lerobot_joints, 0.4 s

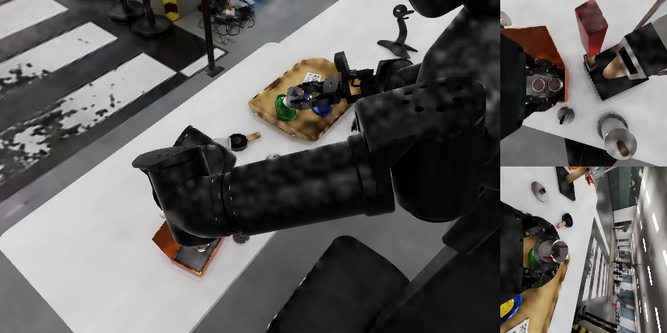R joints -1 -50 35 -78 -44 -17 9, 474 -299 103, 83 41 -39, 44 -90 -1, 56. L joints -73 38 -112 -89 41 52 -21, 394 228 21, 0 -1 -100, -98 -21 0, 38. Camera 5 535 918, 38 -48 -79, -78 -62 0
{"right_j1.pos": -1.3, "right_j2.pos": -49.6, "right_j3.pos": 35.2, "right_j4.pos": -77.6, "right_j5.pos": -43.9, "right_j6.pos": -17.2, "right_j7.pos": 8.9, "right_grip.pos": 58, "left_j1.pos": -72.8, "left_j2.pos": 38.0, "left_j3.pos": -111.5, "left_j4.pos": -89.1, "left_j5.pos": 41.0, "left_j6.pos": 51.9, "left_j7.pos": -21.3, "left_grip.pos": 40}

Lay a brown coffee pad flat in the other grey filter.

{"right_j1.pos": -7.9, "right_j2.pos": -43.9, "right_j3.pos": 36.0, "right_j4.pos": -67.5, "right_j5.pos": -42.0, "right_j6.pos": -17.4, "right_j7.pos": 13.3, "right_grip.pos": 16, "left_j1.pos": -72.6, "left_j2.pos": 38.3, "left_j3.pos": -111.7, "left_j4.pos": -89.1, "left_j5.pos": 40.9, "left_j6.pos": 51.6, "left_j7.pos": -21.2, "left_grip.pos": 0}
